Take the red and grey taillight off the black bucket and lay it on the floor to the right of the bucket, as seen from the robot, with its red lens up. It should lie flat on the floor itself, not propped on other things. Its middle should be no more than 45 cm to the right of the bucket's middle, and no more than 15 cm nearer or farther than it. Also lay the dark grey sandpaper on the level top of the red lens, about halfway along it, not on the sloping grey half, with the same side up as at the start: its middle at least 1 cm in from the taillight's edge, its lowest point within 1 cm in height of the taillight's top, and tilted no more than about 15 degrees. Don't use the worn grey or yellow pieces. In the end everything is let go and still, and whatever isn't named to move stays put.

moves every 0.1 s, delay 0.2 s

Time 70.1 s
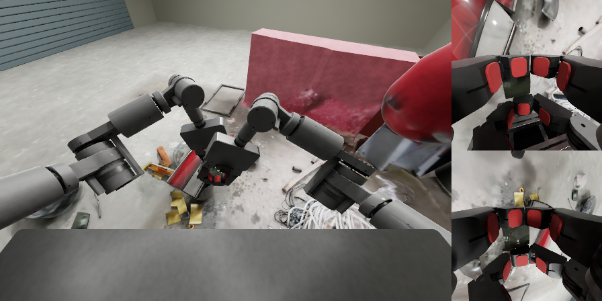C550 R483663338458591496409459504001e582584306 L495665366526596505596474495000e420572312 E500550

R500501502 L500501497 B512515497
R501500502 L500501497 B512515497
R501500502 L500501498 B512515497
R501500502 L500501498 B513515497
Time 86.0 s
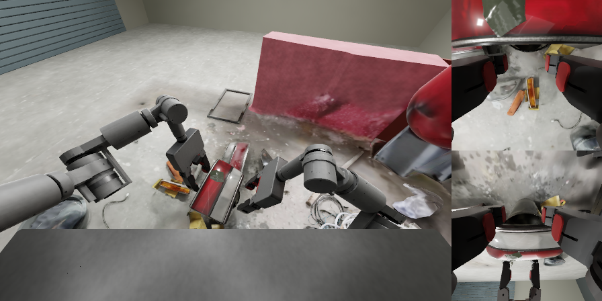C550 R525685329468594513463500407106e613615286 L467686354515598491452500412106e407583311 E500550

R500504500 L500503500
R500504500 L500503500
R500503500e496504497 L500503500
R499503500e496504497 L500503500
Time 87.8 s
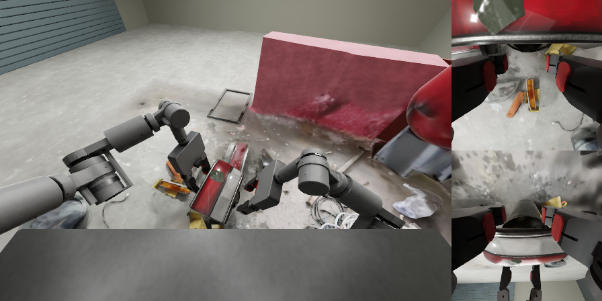C550 R525690329468594512463500407106e612617283 L468690354515598491452499412106e408585310 E500550

R495500502 L505500498
R496500502 L505500498
R496500502 L504501498
R496500502 L504500499
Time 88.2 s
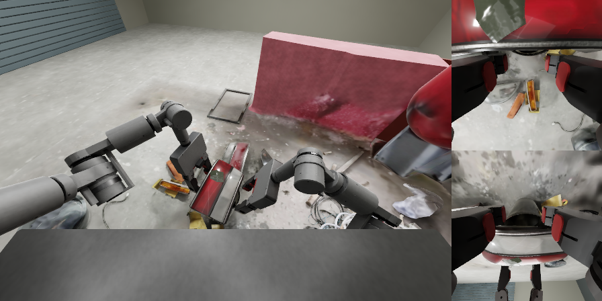C550 R522690330468594512463500407106e610616284 L470690353515599492452500412106e409585310 E500550

R497500502 L504500498
R497500501 L504500498
R497500501 L504500498
R497500502 L504500498
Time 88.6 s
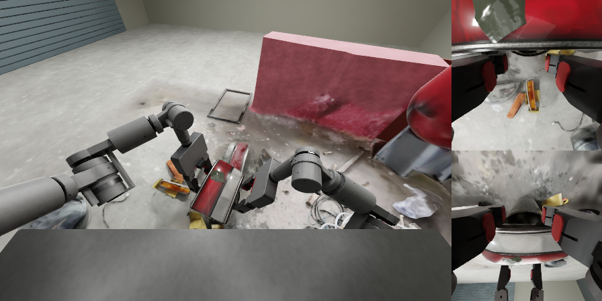C550 R521690331468594512463500407106e609616285 L470690353514599492452499412106e410585310 E500550

R497500502 L504500498
R496499501 L505500498e505504498
R496499501 L505500497e505505497
R496500502 L505500497
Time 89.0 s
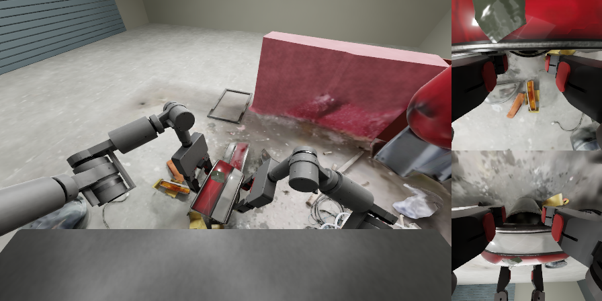C550 R521691331469594512463499407106e608616286 L471690353513599492452499412106e410585310 E500550

R495500502 L506500497
R495499502 L506500497
R496499501 L505500498
R497499501 L505500498
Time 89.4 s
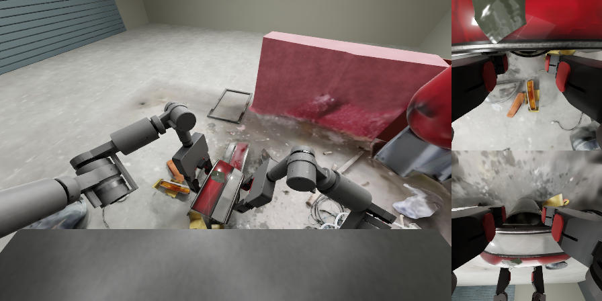C550 R521692331470595511463499407106e607615286 L471690353513599492452499412106e412586310 E500550

R497498501 L505500497
R497498501 L505499497
R497499501 L505499498
R496499501 L505500498
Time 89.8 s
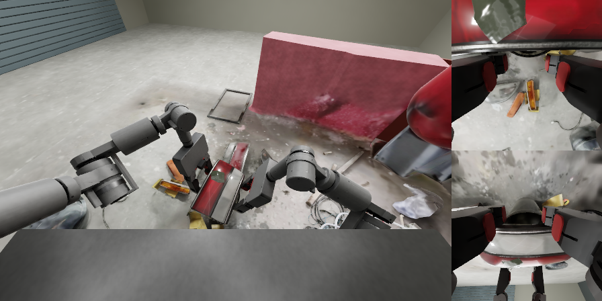C550 R521692331470595511463500407106e607615286 L471691353512599492452499412106e412586309 E500550

R496498501 L505500497
R497498501 L505499497
R497493501 L505495498
R497489501 L505490498
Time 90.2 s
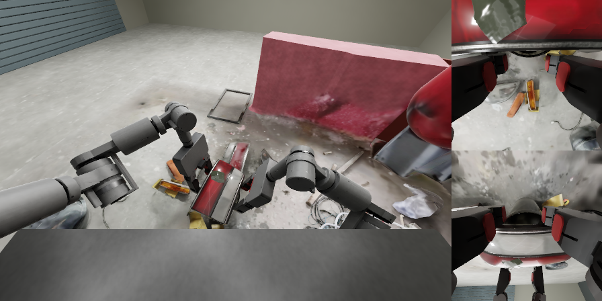C550 R521692331470595511463500407106e607615286 L471691353512599492452499412106e412586310 E500550

R496484501 L504485497
R496481501 L504482497
R496483501 L504484498
R496486501 L504487498
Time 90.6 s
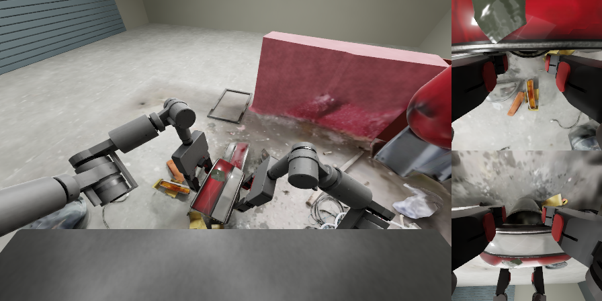C550 R521687331470595511463499407106e606614288 L471686352513599492452499412106e412584310 E500550

R497492501 L504493498
R497496501 L505498498
R496498501 L505500497
R496498501 L504499498
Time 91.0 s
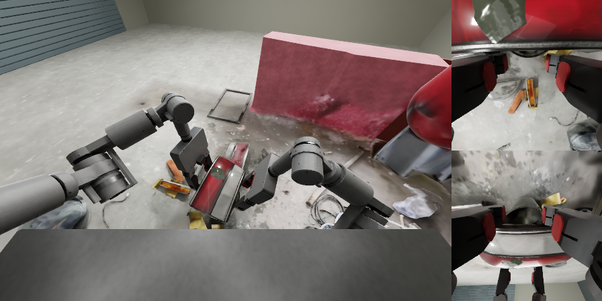C550 R521683331470595511463499407106e605612290 L471682353513599492452499412106e411583311 E500550

R496498501 L504499498
R496498502 L505500498
R496498501 L505500498
R497498501 L504499498
R497498501 L504499498
R496498501 L505499498
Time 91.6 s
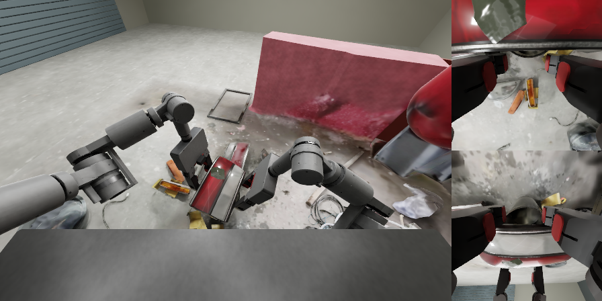C550 R521683331470595511463499407106e605612290 L471682353513599492452499412106e411583311 E500550

R496498501 L504499498
R496498501 L504499497
R496498501 L505499498 B498497494
R496498501 L504500498 B495494488
R496498501 L504500498 B492492484
R497498501 L505499498 B490490481
R497498501 L505499497 B488489479
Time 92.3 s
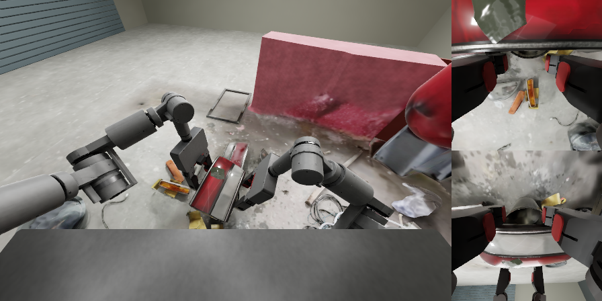C550 R521683331470595511463499407106e605612289 L471682353513599492452499412106e411583311 E500550

R496499501 L504500498 B488489479
R496498501 L504500498 B487489478
R496498502 L505499497 B487489478
R496498501 L505499498 B487489478
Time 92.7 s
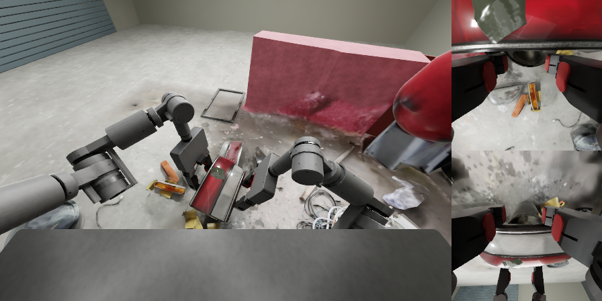C550 R521683331470595511463500407106e605612290 L471682353513599492452499412106e411583311 E500550

R496498501 L504499498 B487489478
R496498501 L504500498 B488488478
R496498501 L505500498 B488488478
R497498501 L504499498 B488488478
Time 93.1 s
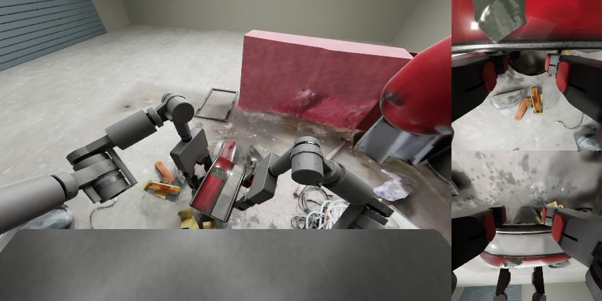C550 R521683331470595511463500407106e605612290 L471682353513599492452499412106e411583311 E500550

R497498501 L504499498 B487489478
R496498501 L505500497 B487489478
R496498501 L505499498 B487489478
R496498501 L504499498 B488489478
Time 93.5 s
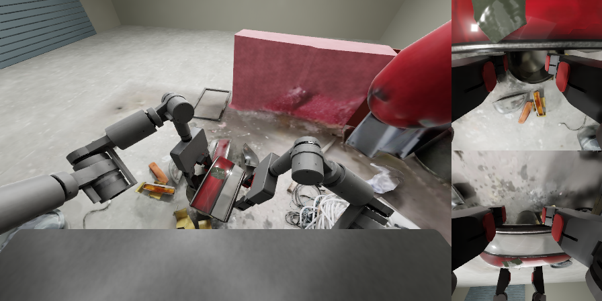C550 R521683331470595511463500407106e605612290 L471682353513599492452499412106e411583311 E500550

R496498501 L504499498 B488489478
R496498501 L505500498 B488489478
R496499501 L505500498 B487488478
R497499501 L504499498 B487488478
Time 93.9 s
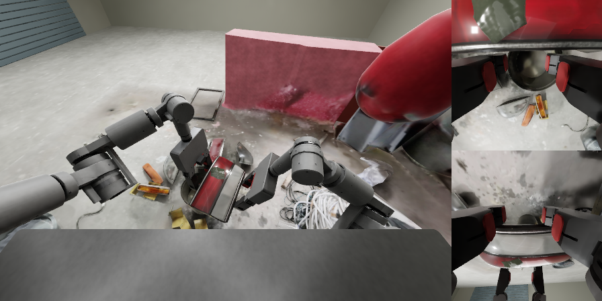C550 R521683331470595511463499407106e605612290 L471682353513599492452499412106e411583311 E500550

R497498502 L505499497 B487488478
R496498502 L505499498 B488488478
R496498501 L504499498 B488489478
R496498501 L504500497 B488489478
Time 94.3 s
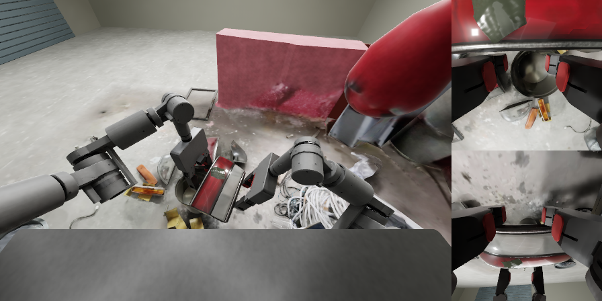C550 R521683331470595511463500407106e605612290 L471682353513599492452499412106e411583311 E500550

R496498501 L505500498 B487489478
R496498501 L504499498 B487489478
R496498501 L504499498 B487488479
R496498501 L504500498 B488488478
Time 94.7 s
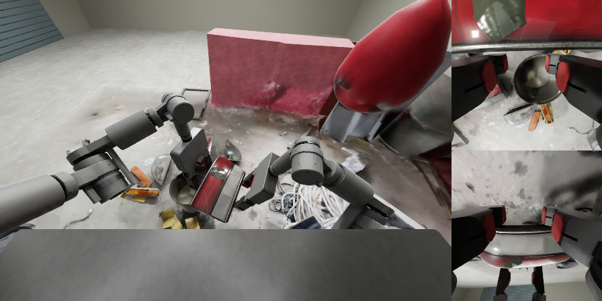C550 R521683331470595511463500407106e605612290 L471682353513599492452499412106e411583311 E500550

R496498501 L505500498 B488488478
R497498501 L505499498 B488488478
R496498501 L504499498 B488489478
R496498501 L504499498 B487489478
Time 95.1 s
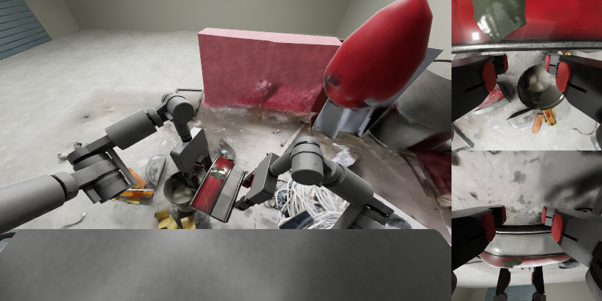C550 R521683331470595511463500407106e605612290 L471682353513599492452499412106e411583311 E500550

R496498501 L505499498 B491492484
R496498501 L505500497 B494494489
R496498501 L504499497 B496497494
R496498501 L504499498
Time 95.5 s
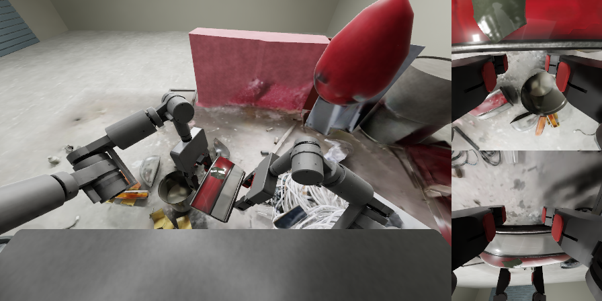C550 R521683331470595511463500407106e605612290 L471682353512599492452499412106e411583311 E500550

R496498501 L505500498
R497498501 L505500498
R499503500500498501500 L506504494500498499500
R501508499500497501500 L508508491500497499500
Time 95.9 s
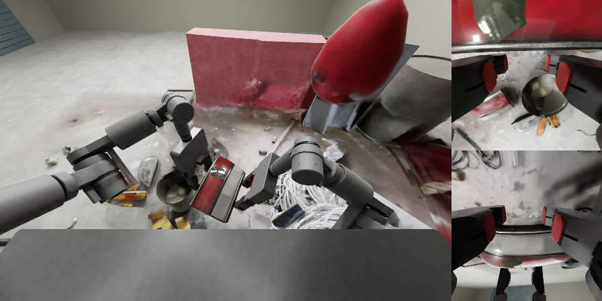C550 R521683331470595511463500407106e606613290 L471682353513599492452499412106e411583311 E500550

R502509499501497501500 L507510489499497499500
R502508498501497501500 L507510489499497499500
R502509498500496501500 L508511490499496499500
R500505500 L506507493
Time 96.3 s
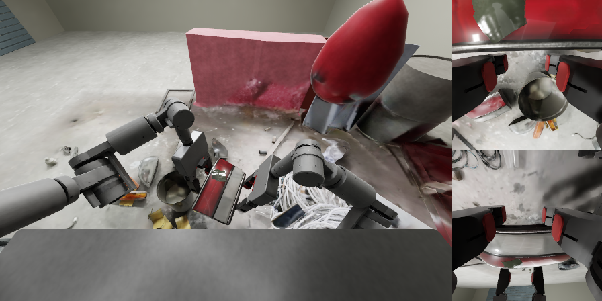C550 R523687330470595510467500406106e608614288 L473686349513599493456499410106e410587309 E500550

R498506501500498501500 L505507494500498499500
R498510502500497501500 L505511494500497499500
R498511502501497501500 L505513493500497499500
R498511501501497501500 L505513494500497499500
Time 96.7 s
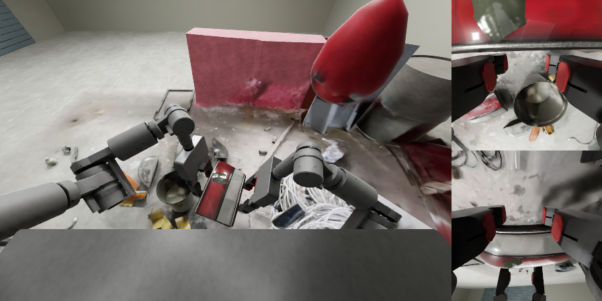C550 R525691330470595509471500404106e610615287 L473689347513599493460499408106e409591308 E500550

R498511501500497501500 L505513494499497499500
R498511502500497501500 L505512494499496499500
R498511502500496501500 L505512494500496499500e501514491
R498507501 L504508495e502512493
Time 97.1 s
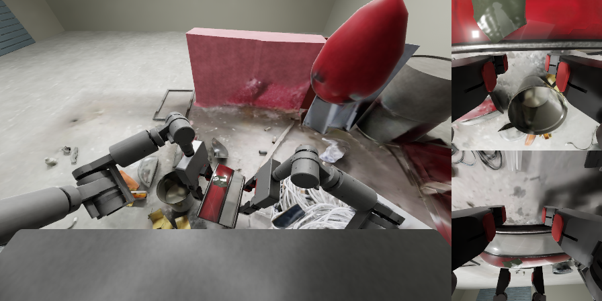C550 R526696331469595508475500403106e612615285 L473695345514599494464499407106e408595306 E500550

R497507501500498501500e498504496 L504509495500498499500
R497510502500497501500 L505511495500497499500
R498511501500497501500 L505513494499497499500
R498511501501497501500 L505513494499497499500
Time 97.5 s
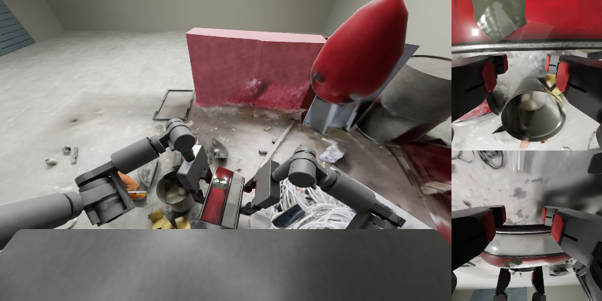C550 R526701331469595506480500402106e613616284 L474700343514599495469499405106e408600303 E500550

R498512501500497501500 L505512494500497499500
R498512502500496501500 L505512495500496499500
R497511502500496501500 L505513495500496499500
R496506501 L504508496e504509492
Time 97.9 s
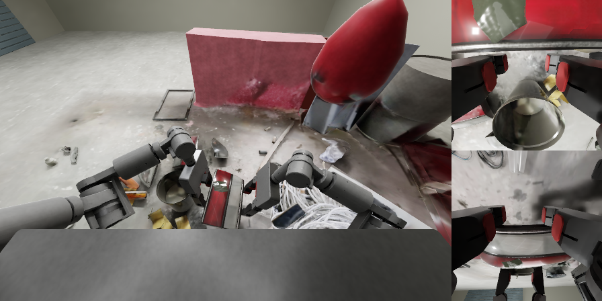C550 R527707332469595504485500401106e613617283 L474705341514599495473499404106e408603300 E500550

R497506501500498501500 L504508496500498500500e505509492
R497510501500497501500 L505511495500497500500
R497512501500497501500 L505513495500497499500
R497512501500497501500 L505513495500497499500
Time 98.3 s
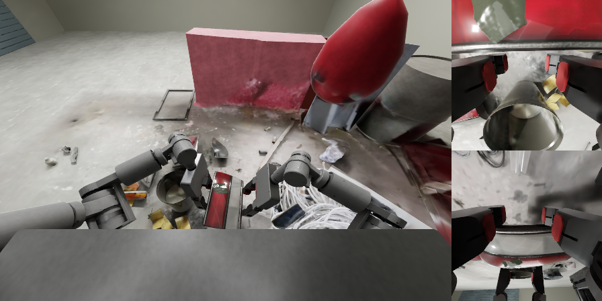C550 R528711332469595503489500401106e613617283 L474710340514599496477499403106e408607297 E500550

R497511501500497501500 L505512495500497499500
R497511501500497501500 L505512495500497499500
R497511501500497501500 L505513496500497499500
R497507500 L504508497
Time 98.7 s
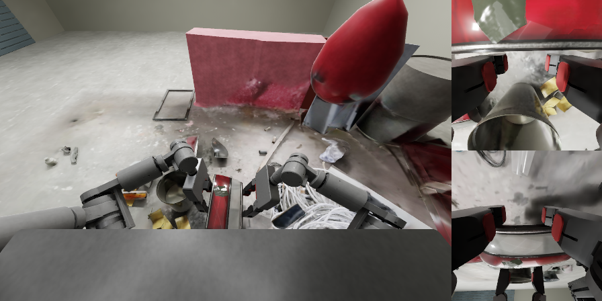C550 R529717333469595502494500400106e613617283 L475716338514599497482499402106e408610295 E500550

R497507499500499501500 L504508498
R496510499 L505511498500499499500e505507493
R497512499500499501500 L505513497e506507492
R497512499 L505513497
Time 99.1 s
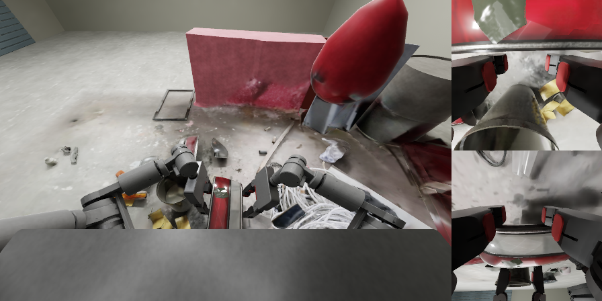C550 R529721333469595501496500400106e612617283 L475720337515599497485500401106e409612293 E500550

R497513499e495506494 L506513498500499499500
R497512500500499501500e495505494 L505513498
R497512499 L505513498
R496507499 L505507498
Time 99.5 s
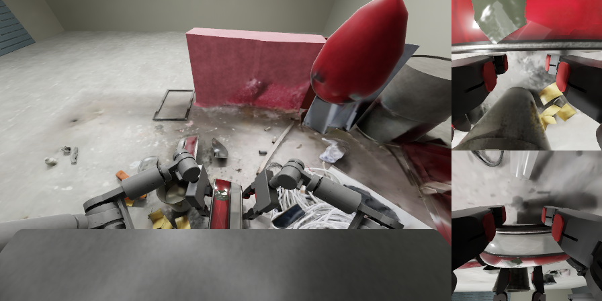C550 R530727333468595500498499400106e611619281 L476726335515599497486499401106e410615290 E500550

R496507500 L504507499
R497510500 L504510500
R496510499 L505510500
R496508499 L504509499
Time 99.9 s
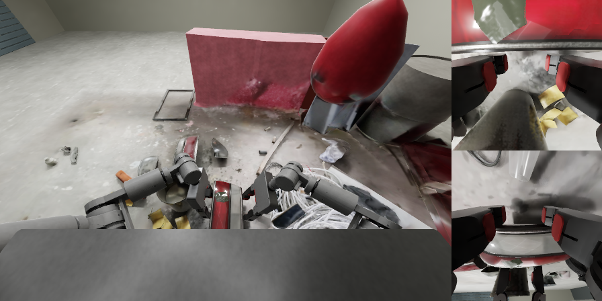C550 R530732332468595500498499400106e610620280 L476731335515599497486499401106e411615289 E500550

R496508500 L504508499
R496507500 L504508500
R496506500 L504507500
R496505500 L504506499
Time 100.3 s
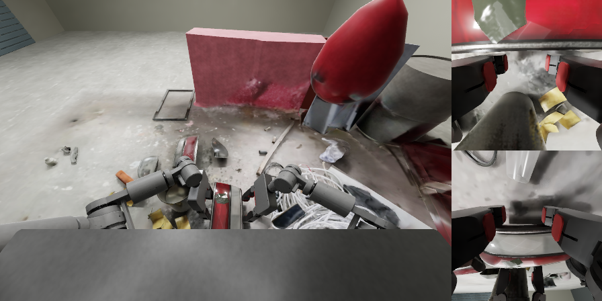C550 R530736332468595500498499400106e609620279 L476735335515599497486499401106e412616289 E500550

R496504500 L504505499
R496504499 L504504500
R496504499 L504504500
R496503500 L504504500
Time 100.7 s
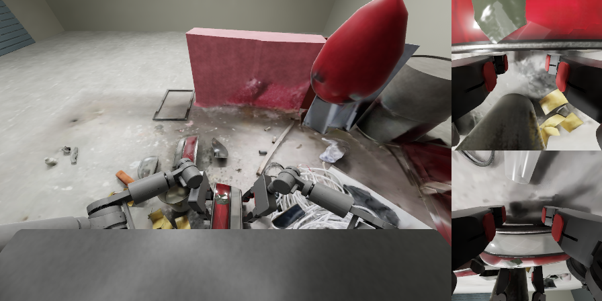C550 R530739332468595500498499400106e608621279 L476738334515599497486499401106e412616288 E500550

R496502500 L504503500
R496502500 L504502501
R496502500 L504502500
R496502500 L504502500
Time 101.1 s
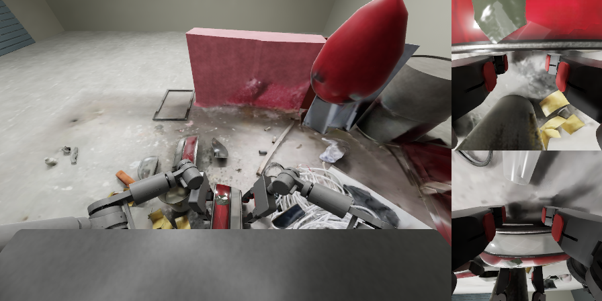C550 R530740332468595500498499400106e608621279 L476740334515599497486499401106e413616288 E500550

R496502500 L504503500
R496502500 L504503500
R496502500 L504502500
R496502500 L504502500
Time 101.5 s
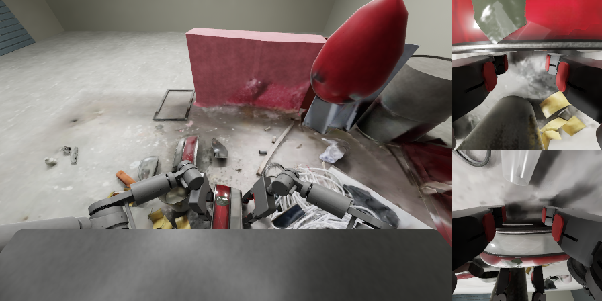C550 R530742332468595500498499400106e607621279 L476741334515599497486499401106e414616288 E500550

R496502500 L503502500
R496502500 L504502500
R496502500 L504502500
R496500500 L504502500
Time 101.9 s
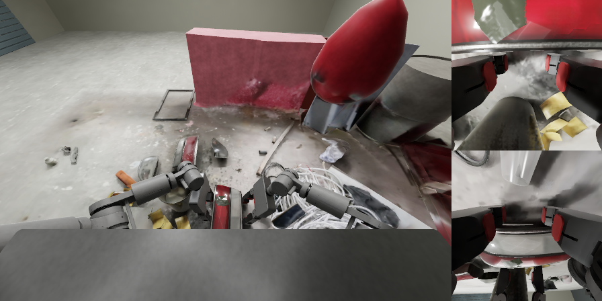C550 R530743332468595500498499400106e607621279 L476743334515599497486499401106e414616288 E500550

R496499500 L504500500
R496499501 L504499500
R496499500 L504499500
R496498500 L504499500
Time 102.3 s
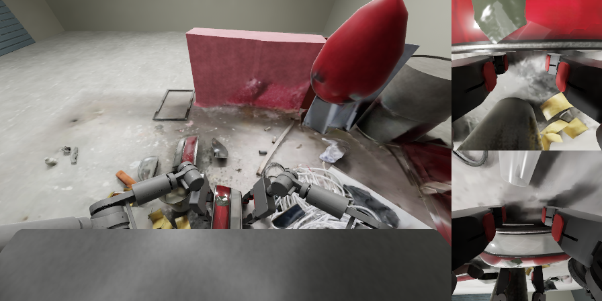C550 R530744331468595500498499400106e607621278 L476743334515599497486499401106e414616288 E500550

R496498501 L503499500
R496499500 L503499500
R496499500 L504499500
R496499500 L504499500
R496499500 L503500500
R496499500 L504500500
R496500500 L504500500
R500500500 L500500500
R500500500
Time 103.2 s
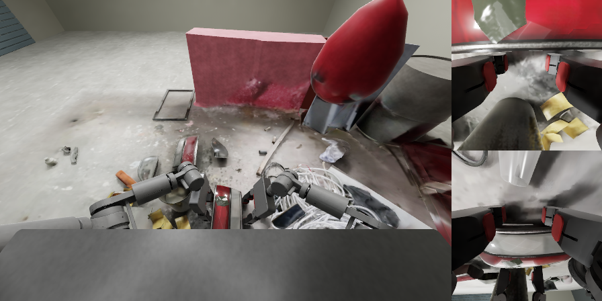C550 R530744331468595500498499400106e606621278 L476743334515599497486499401106e414616288 E500550

R499500500 L501500500
R499500500 L500501500
R500501500 L500501500
R500501500 L500500500
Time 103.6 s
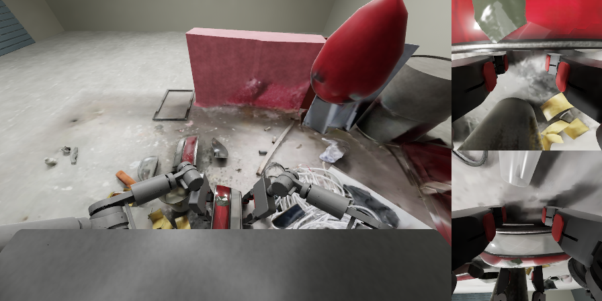C550 R530744332468595500498499400106e607621278 L476743334516599497486500401106e414616288 E500550

R500500500
R501498500
hold
hold
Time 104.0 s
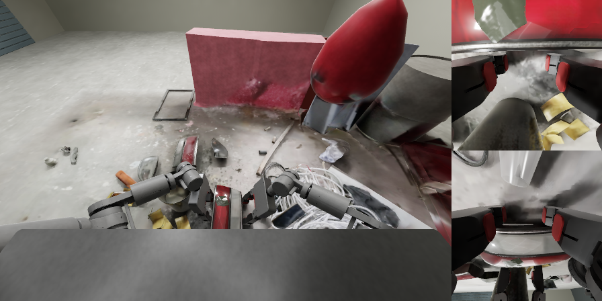C550 R531744332467594500498499400106e607621278 L476743334516599497486500401106e413616288 E500550

hold
hold
R500502500 L499501500
R500505500
R505503500 L494501500
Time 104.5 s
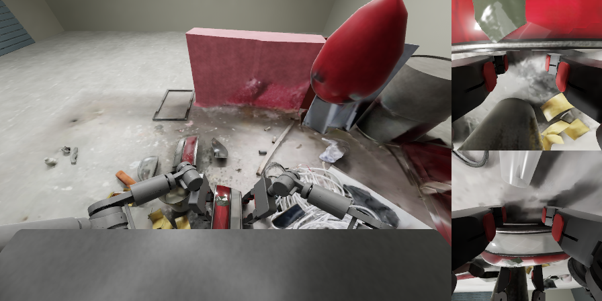C550 R531744332467594500498499400106e608621278 L476743334516599497486500401106e413616288 E500550

R500500500 L500500500 B500500500
R500500500 L500500500
L498500500
L498501500
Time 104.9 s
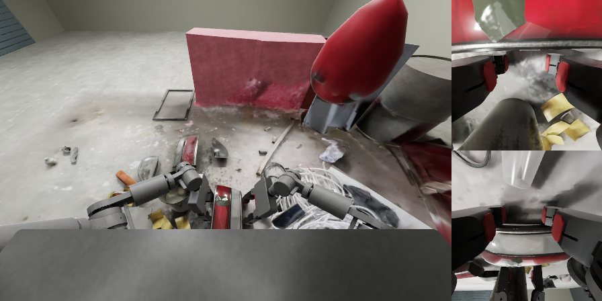C550 R531744332466594500499500400106e608621278 L477743334517599497486500401106e413616288 E500550

hold
hold
R502499500 L497500501
R504498500 L495499501
R508497499 L491498500
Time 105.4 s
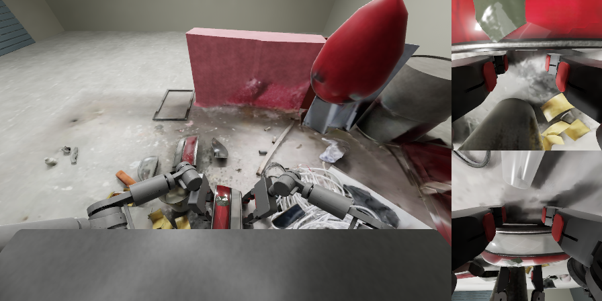C550 R531744332466594500499500400106e609621278 L477743334517599497486500401106e412617288 E500550

R512496499 L489497500
R510486499 L491487500
R506476499 L494477500
R504464500 L496465500
